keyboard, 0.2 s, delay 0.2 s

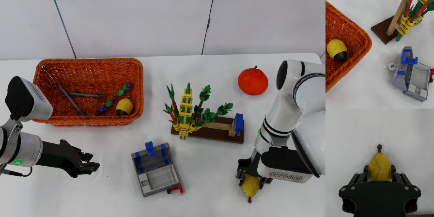R 217 735 217, -5 97 -26, -98 0 18, 41. L -156 617 224, 54 83 16, 59 -24 -77, 24. Camera 764, 0 87 50, 100 0 0

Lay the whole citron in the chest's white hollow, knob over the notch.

R> a7 r23 e2 x41 L> x1
